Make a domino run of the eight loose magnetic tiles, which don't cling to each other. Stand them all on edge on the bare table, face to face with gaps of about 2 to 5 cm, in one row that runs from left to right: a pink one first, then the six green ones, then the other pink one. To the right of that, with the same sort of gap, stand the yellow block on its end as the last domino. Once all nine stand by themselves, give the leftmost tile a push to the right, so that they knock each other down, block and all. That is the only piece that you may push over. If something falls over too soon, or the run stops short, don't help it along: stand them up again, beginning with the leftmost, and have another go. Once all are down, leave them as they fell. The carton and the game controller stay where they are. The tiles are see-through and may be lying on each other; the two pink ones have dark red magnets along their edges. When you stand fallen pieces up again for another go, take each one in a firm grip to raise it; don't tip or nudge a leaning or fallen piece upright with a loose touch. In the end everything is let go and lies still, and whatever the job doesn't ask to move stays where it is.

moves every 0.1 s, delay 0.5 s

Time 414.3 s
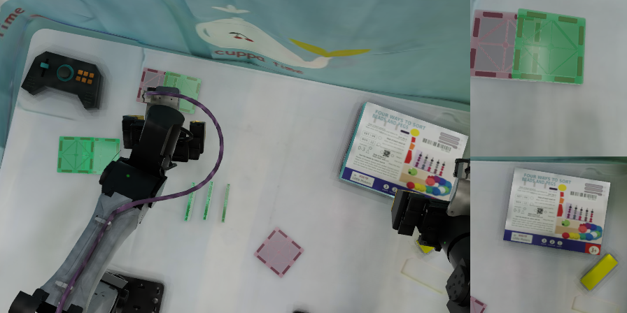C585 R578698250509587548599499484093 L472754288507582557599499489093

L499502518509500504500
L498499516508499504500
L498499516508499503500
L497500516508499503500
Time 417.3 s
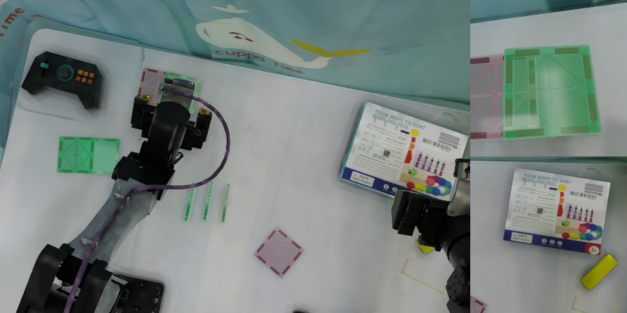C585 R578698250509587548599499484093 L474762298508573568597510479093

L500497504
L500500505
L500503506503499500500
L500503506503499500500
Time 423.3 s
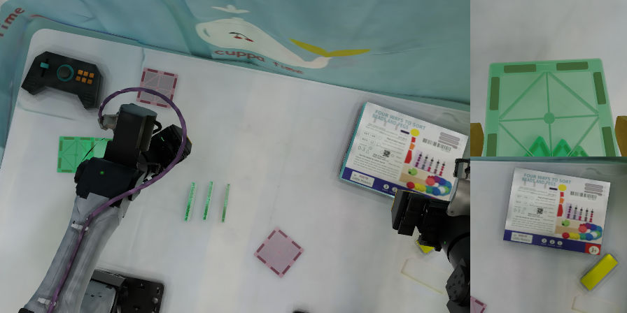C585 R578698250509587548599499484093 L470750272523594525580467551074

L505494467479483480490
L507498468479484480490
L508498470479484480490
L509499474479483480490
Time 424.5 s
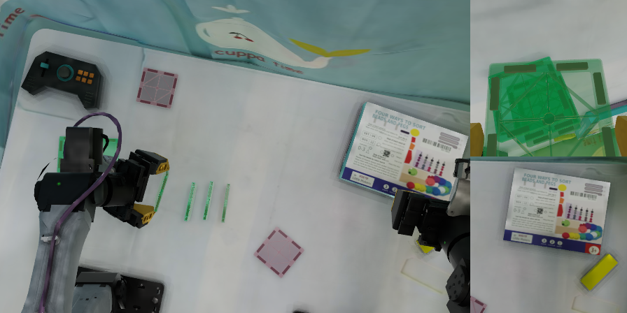C585 R578698250509587548599499484093 L469750256558582503528477593074

L507504494492498494490
L508505494491498494490
L508505494490498494490
L507502494492498495490
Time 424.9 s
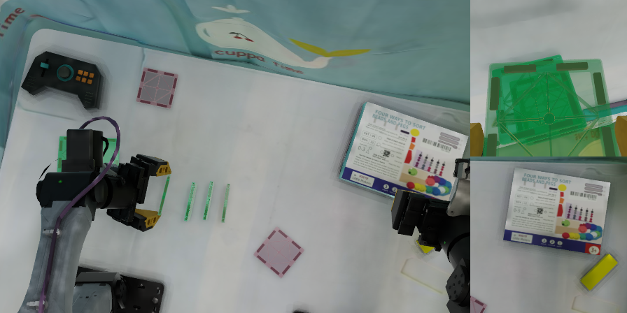C585 R578698250509587548599499484093 L470753254562579500522482596074

L507498494494498495490
L507496494495498495490
L506496494496498495490
L506496494496498495490
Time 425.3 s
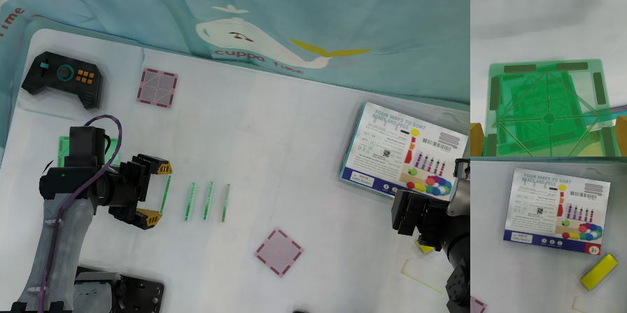C585 R578698250509587548599499484093 L470756254562578497521487597074

L506496493496498495490
L507496493495499495490
L507496493495499495490
L506496493495499495490
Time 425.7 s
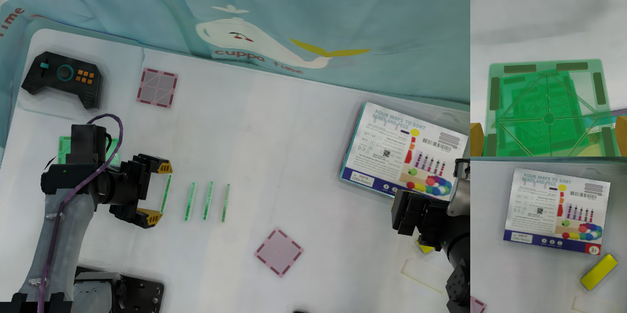C585 R578698250509587548599499484093 L470756255562578496521488597074

L506495493495498495490
L506496493495498495490
L507496493495499495490
L506496493495499495490
L506496493495499495490
L506495493495498495490
L507495493495499495490
L507496493495499495490
L506495493495499495490
L506495493495498495490
L506495493495498495490
L507495493495499495490
L506495493495499495490
L506495493495499495490
L506495493495499495490
L507495493495499495490
L507495493495499495490
L505496493495499495490
L505496493496498496490
L504497493496499496490
L505497493496499496490
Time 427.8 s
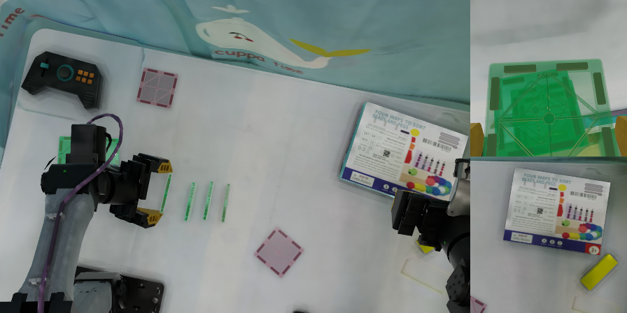C585 R578698250509587548599499484093 L470756255563578496521488597074

L504497493496499497490
L506499491495499495490
L507501490494498494490
L507503490492498494490
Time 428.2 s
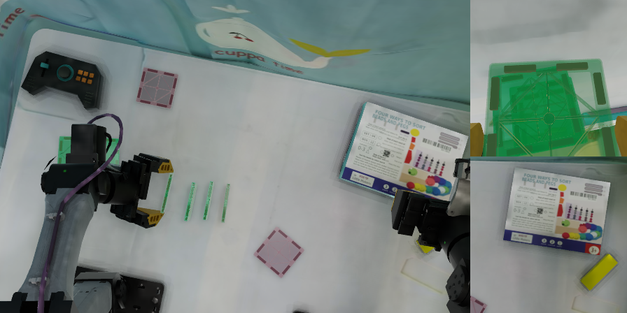C585 R578698250509587548599499484093 L471756255564577496520488597074

L506505492491498495490
L505506494491498496490
L505505495491498496490
L505504496492498496490
L505503496492498496490
L504502497493498497490
L504501498494498497490
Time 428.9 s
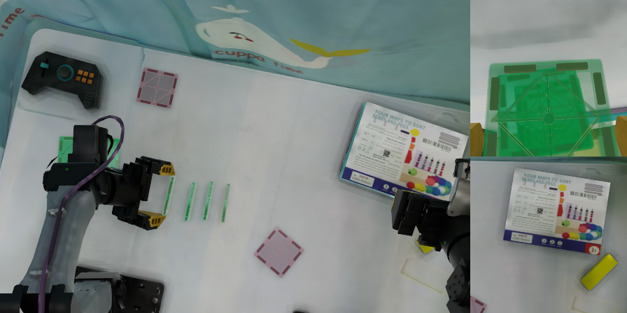C585 R578698250509587548599499484093 L471758253565575492520493598074

L504500498494498497490
L504501499494499497490
L500500500500500500490
L500500500500500500490
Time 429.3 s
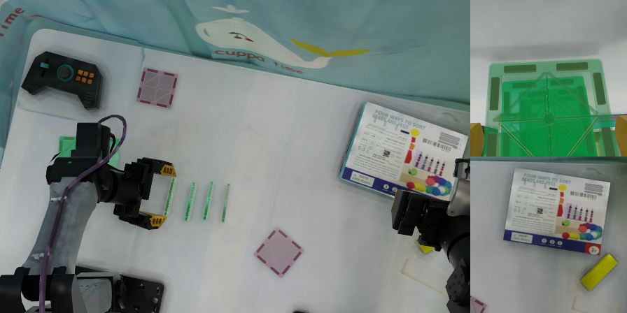C585 R578698250509587548599499484093 L471761252566574488519499598074

hold
hold
L499500499500500501521
L499500499500500501521
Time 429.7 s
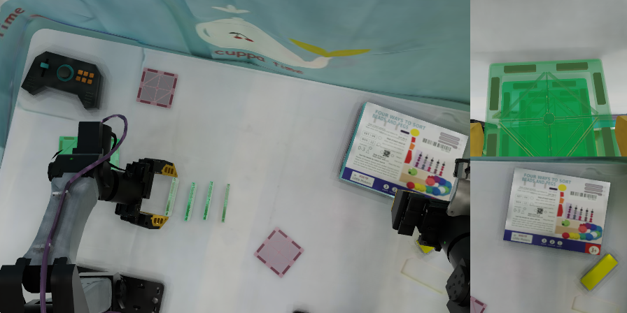C585 R578698250509587548599499484093 L472761253568572486519501598074

L499500498500500501514
L499500497
L499500496
L499500496
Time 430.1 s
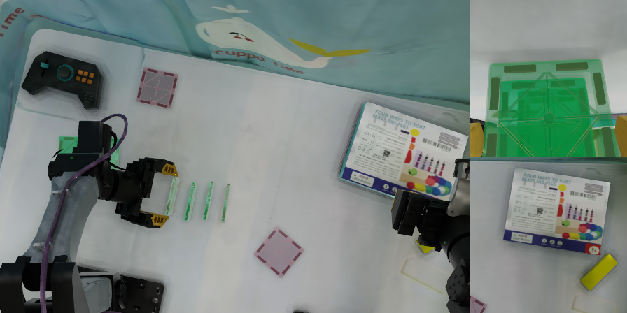C585 R578698250509587548599499484093 L472761253568572487519501598076

L493497497
L486493498
L480487499
L477482499
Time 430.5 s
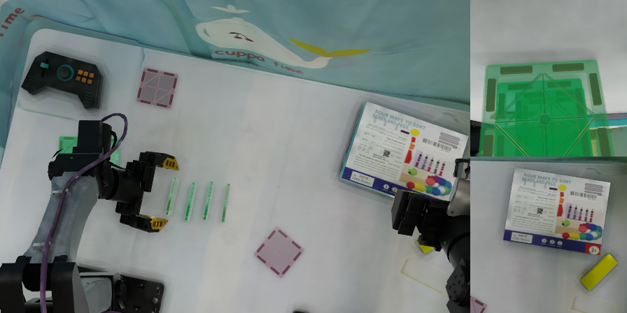C585 R578698250509587548599499484093 L472761253568573488519499598093

L480479497500505503500
L483479493501508504500
L484479490505511508500
L482479490509513510500
L480479491513515513500
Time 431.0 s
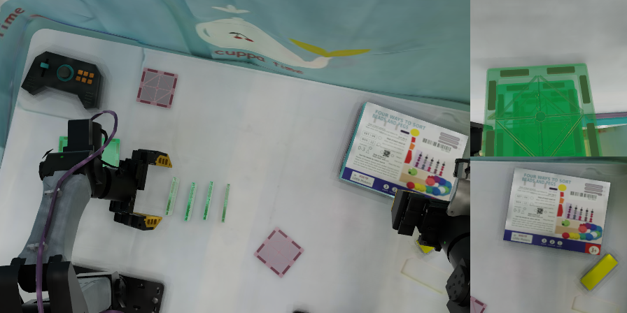C585 R578698250509587548599499484093 L467759256567573492516497599093

L478480493515516514500
L477482493515516514500
L475484494515516514500
L474486494516516515500
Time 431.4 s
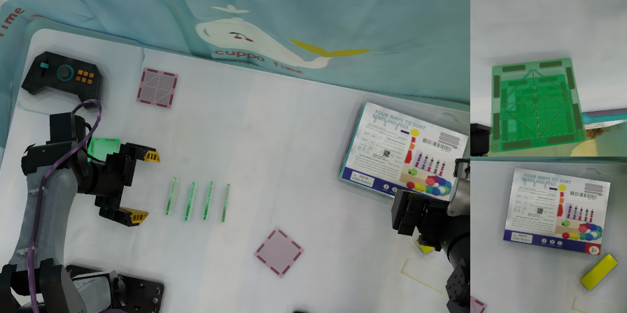C585 R578698250509587548599499484093 L463755257563578492524491597093

L473486495517516515500
L472487496517516515500
L472488497517516516500
L471490497517517516500
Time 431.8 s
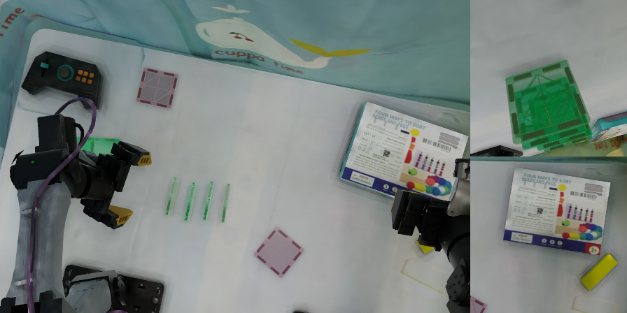C585 R578698250509587548599499484093 L458751257553585497536480591093

L471490498518517516500
L471492499519517516500
L472495500519518516500
L472498501519518517500
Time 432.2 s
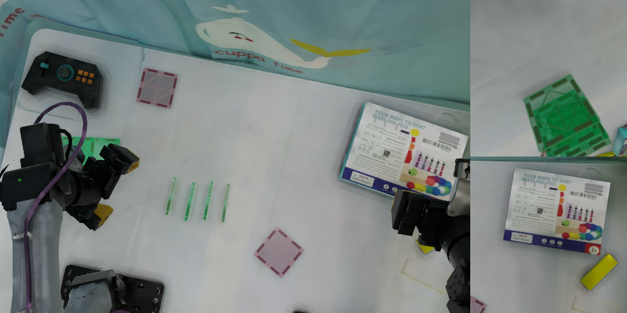C585 R578698250509587548599499484093 L450747257541591508553469579093

L472499502519518517500
L473499504520518517500
L473498506520518517500
L475499507521519518500
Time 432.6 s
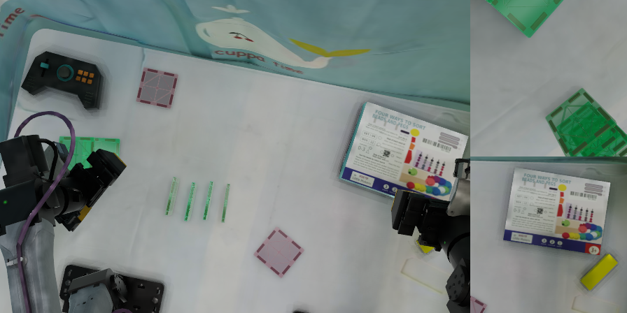C585 R578698250509587548599499484093 L442745256531593520567464566093

L476499509521519518500
L479500510522519517500
L481499513523519516500
L484500515524520516500
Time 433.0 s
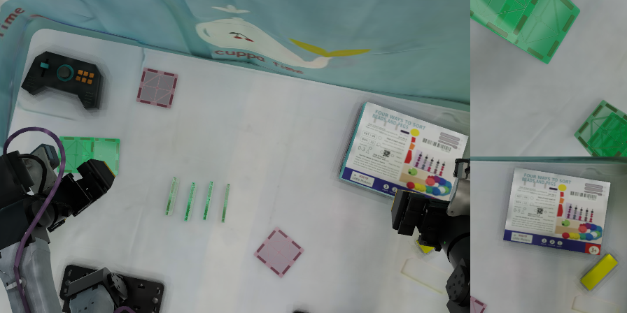C585 R578698250509587548599499484093 L435745256522592532579464550093

L486500517525520516500
L489501518526520517500
L490502520526520517500
L492503522524518516500
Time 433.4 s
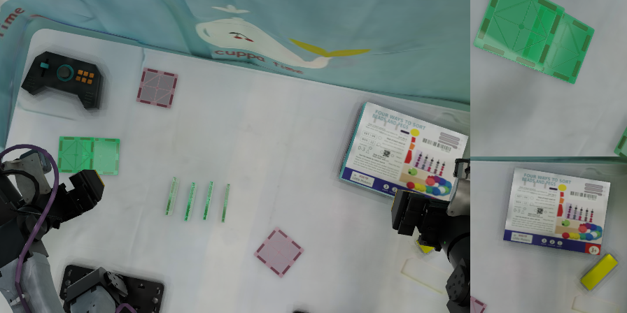C585 R578698250509587548599499484093 L428748256514589544589470533093

L493504523522516514500
L495499520518512511500
L495499519514508508500
L495499518511505505500
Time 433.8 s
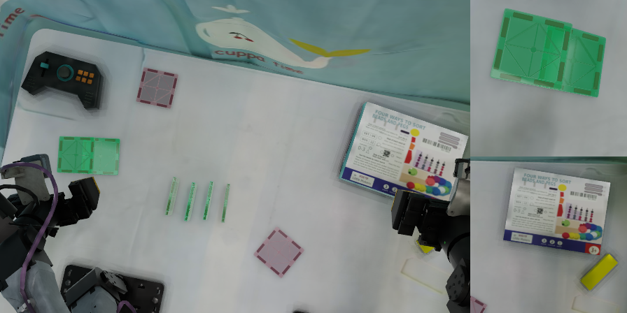C585 R578698250509587548599499484093 L424753257512582556596476514093

L497502515508504504500
L499503513507503503500
L500499511506503502500
L500499511506503502500
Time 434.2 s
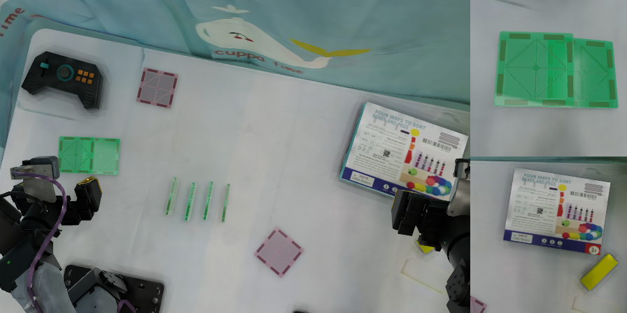C585 R578698250509587548599499484093 L423756261512575565599484501093

L500500511505502502500
L501503511505502501500
L502503510504502501500
L501501508504501501500
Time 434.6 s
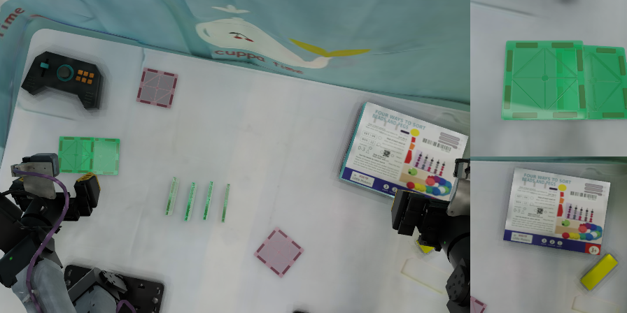C585 R578698250509587548599499484093 L422759263511574567599486500093

L500497507504501501500
L499496506504500501500
L500496506504500500500
L500496506504500500500
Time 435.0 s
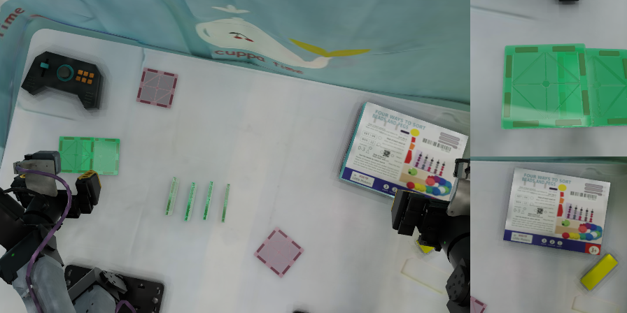C585 R578698250509587548599499484093 L422760264511573567599486499093

L500497505503500500500
L501497505503501500500
L501497504
L501497504
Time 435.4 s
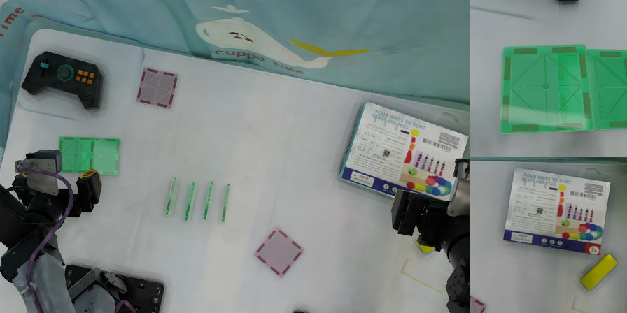C585 R578698250509587548599499484093 L422761265511573568599487498093

L501497504503501500500
L501497504503501500500
L501497504503501500500
L501497504
L502498504
L502498503
L502499502
L503499501
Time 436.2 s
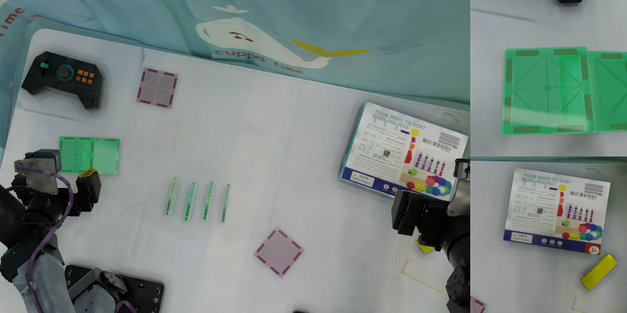C585 R578698250509587548599499484093 L422761265511572568599487498093

L503499501
L503499501
L503499501
L503499501
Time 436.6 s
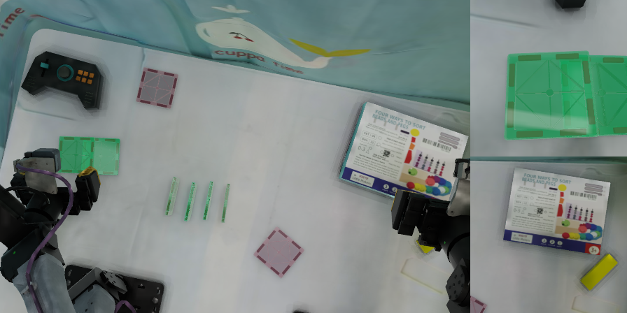C585 R578698250509587548599499484093 L422760266510571569599488498093

L502499501
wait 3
L500502502
L501505503
L501506503
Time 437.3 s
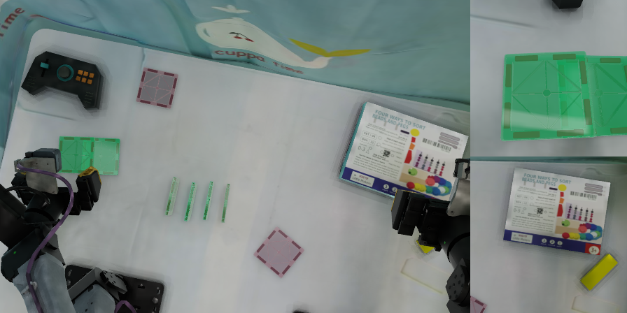C585 R578698250509587548599499484093 L422760266511571570599487497093

L500508503500499501500
L498507504
L498507504
L496507504500499503500
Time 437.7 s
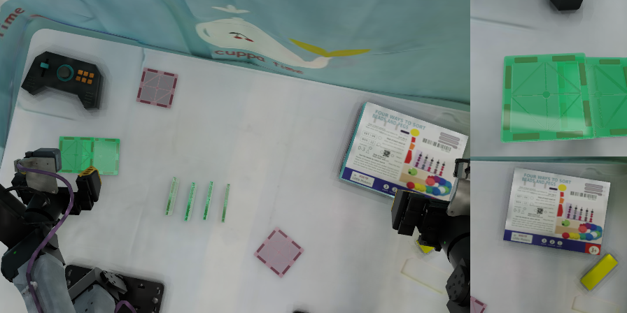C585 R578698250509587548599499484093 L422760266511571570599487497093

L496507505500499503500
L495507504500498503500
L495508504500498503500
L494509503500497504500
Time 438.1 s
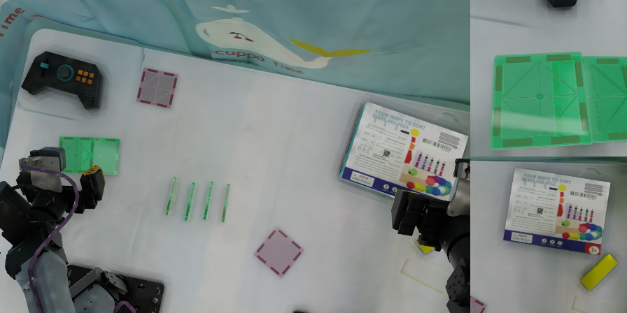C585 R578698250509587548599499484093 L424763267513570570599486496093

L494508503499497504500
L493508504499497504500
L492508504499497504500
L492508503499497504500
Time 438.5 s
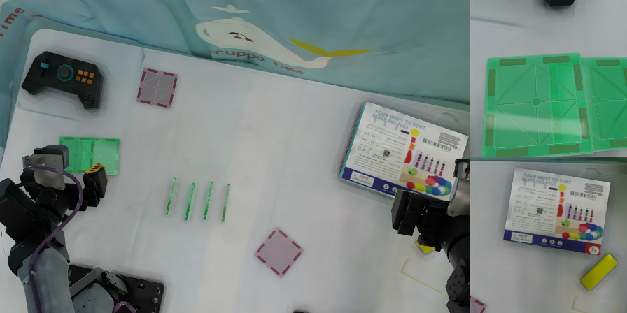C585 R578698250509587548599499484093 L425765268514569571599486495093

L492508502499497504500
L492508501499497504500
L492509500498497503500
L492509499498497503500
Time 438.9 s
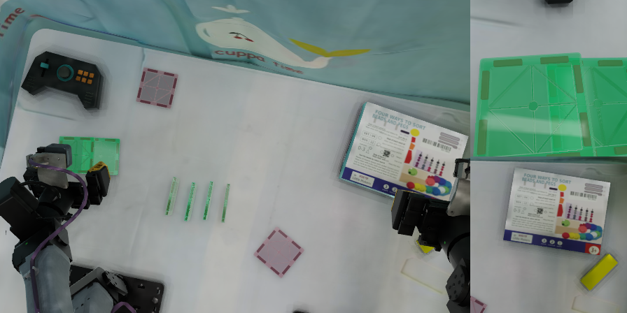C585 R578698250509587548599499484093 L425767269514569571599486494093

L492509500498497504500
L500500500500500500500
L500500500
hold
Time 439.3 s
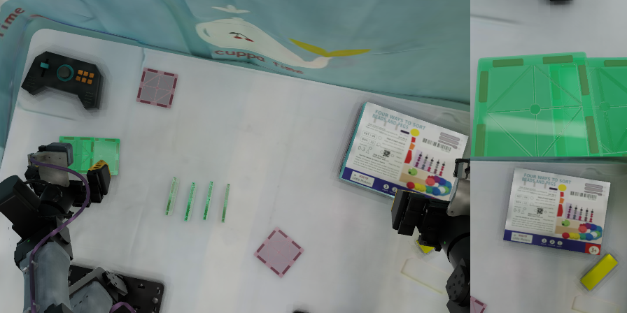C585 R578698250509587548599499484093 L425769270514569571599486494093

hold
L500500499499500500469
L500500499499500500469
L500500499499500500485
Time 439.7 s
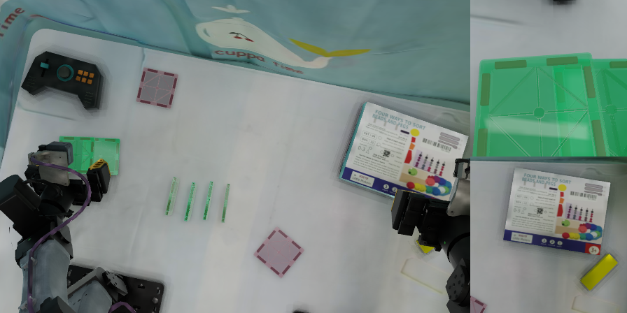C585 R578698250509587548599499484093 L425769271513568572599487494093

L500500499499500500489
L500501499499500500489
L500500499499500500489
L501493499
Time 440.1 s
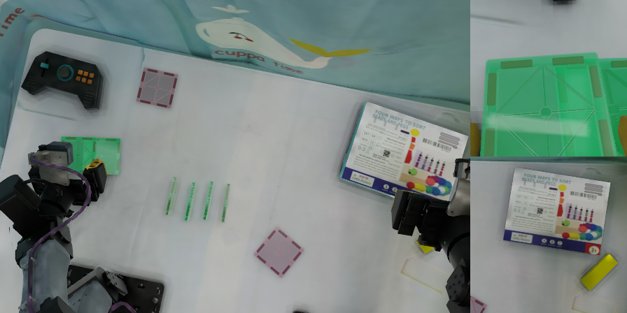C585 R578698250509587548599499484093 L425769271513568572599487494074

L502486499
L503481498
L502476500
L503476500498497498490
L505478499494494496490
L507480496488490492490
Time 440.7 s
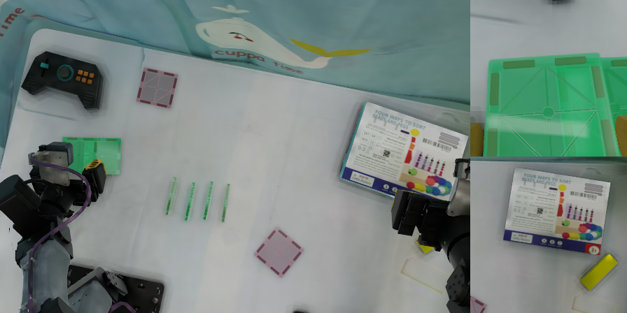C585 R578698250509587548599499484093 L426769270514569571599486494074

L507482494484486490490
L507484491481483488490
L507487488479481488490
L509488486479481488490
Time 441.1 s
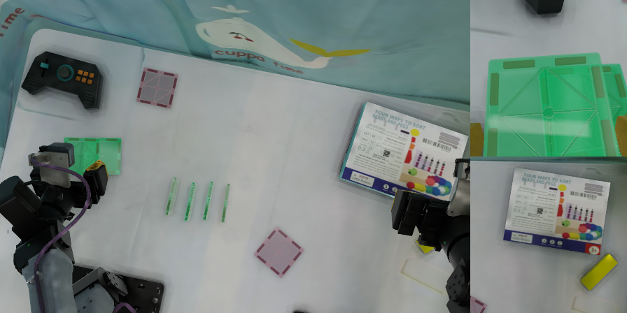C585 R578698250509587548599499484093 L428763270516568571599485493074

L510487486479481488490
L511487485479481488490
L511487486479480489490
L512488485478480489490
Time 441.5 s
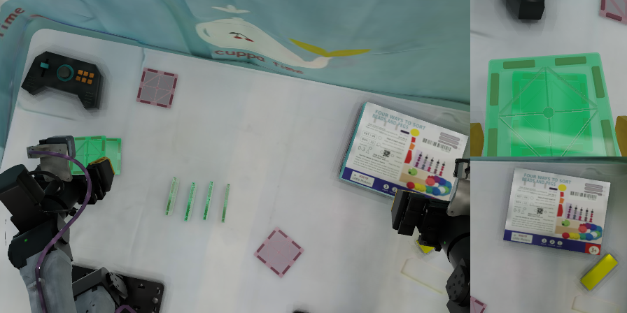C585 R578698250509587548599499484093 L433757269519576562596471505074

L513490485477481488490
L513491484477481488490
L514492484477481488490
L515492484478481489490
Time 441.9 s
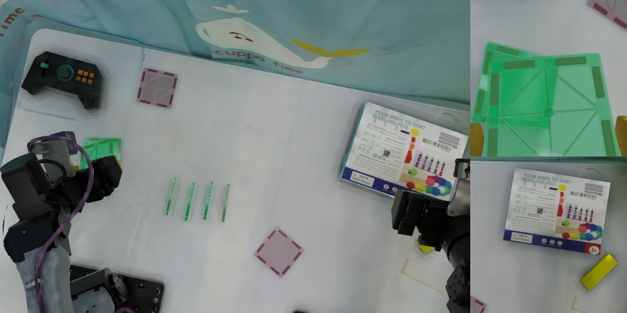C585 R578698250509587548599499484093 L439752267523583550589460524074

L515492485478482488490
L516492486478482488490
L517492487478483487490
L519492487479483486490
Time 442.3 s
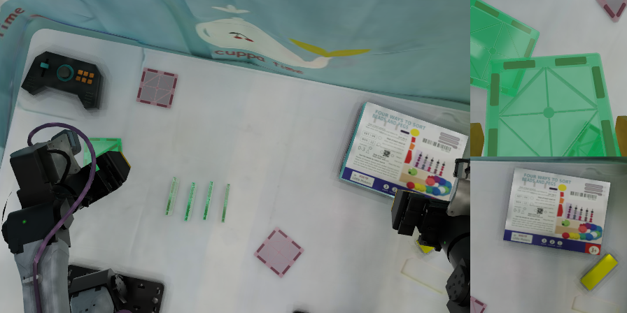C585 R578698250509587548599499484093 L445748264529588537577455545074

L519492487479483485490
L518494487479484485490
L518495489479484484490
L516497490479485484490
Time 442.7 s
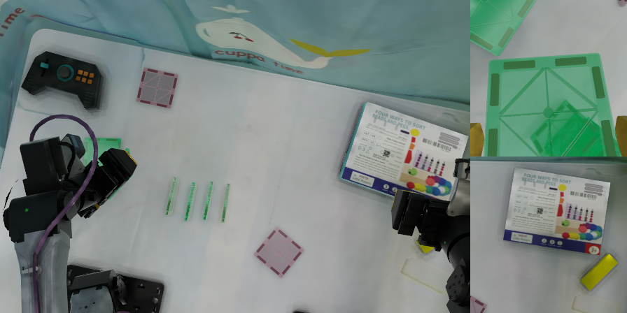C585 R578698250509587548599499484093 L451747261535590526563457564074

L516497490479485484490
L514499491479485485490
L513501492479484485490
L510506493481486486490
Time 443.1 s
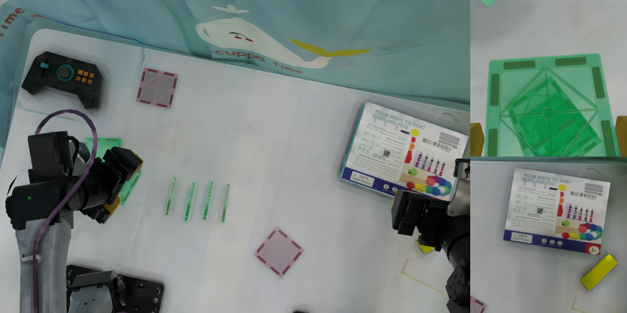C585 R578698250509587548599499484093 L455746259544588517548461578074

L509509492483488488490
L505509492487491491490
L503510494490494494490
L501509496492496496490
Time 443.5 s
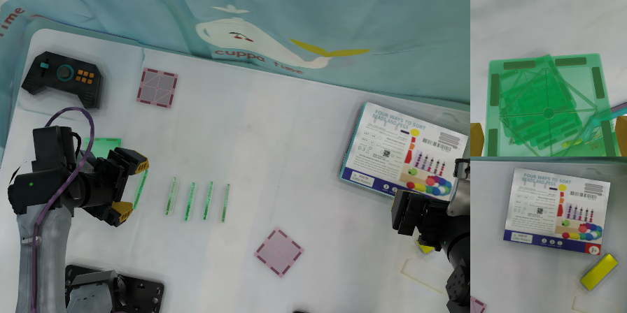C585 R578698250509587548599499484093 L460747257556583507530472591074

L501511496493497497490
L500511495493498498490
L500511495492498498490
L501511495491498498490
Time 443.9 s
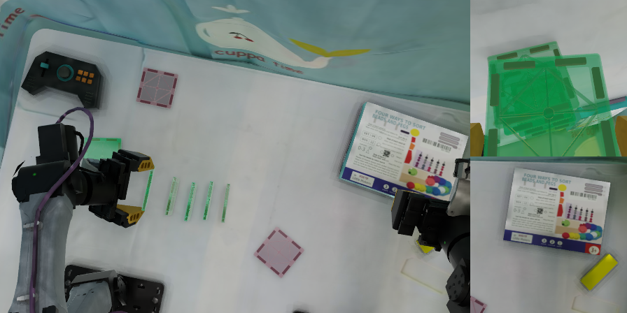C585 R578698250509587548599499484093 L463749256563578503520480596074

L501510495491498498490
L501507494492498498490
L500505494494499498490
L500503494495499498490
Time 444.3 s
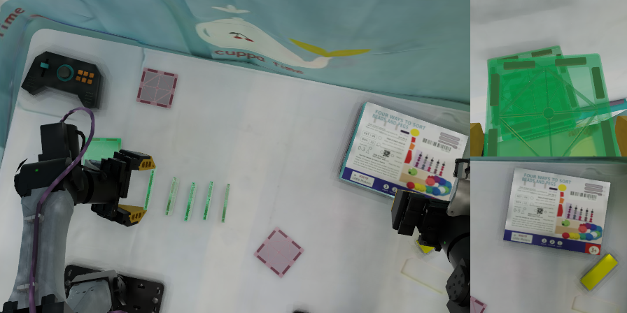C585 R578698250509587548599499484093 L463752257564577501519483597074

L500502493495499499490
L500502493495499499490
L500502493495499499490
L500502493495499499490
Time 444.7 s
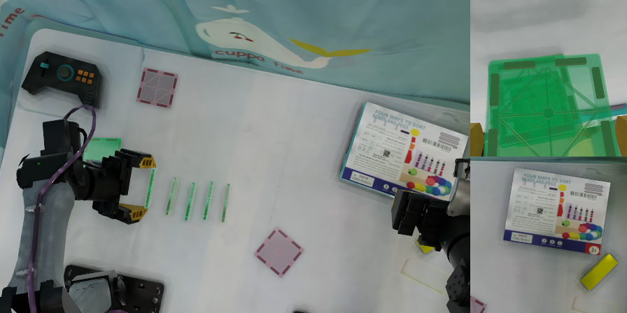C585 R578698250509587548599499484093 L463754257564577498518487597074

L500502493495499499490
L500502493495499499490
L500502493495499499490
L500502494495499499490
L500502493495499499490
L501502494496499499490
L501501494496500499490
L501501494496500499490
L500500495497500499490
L500500495497500499490
L500500495497500499490
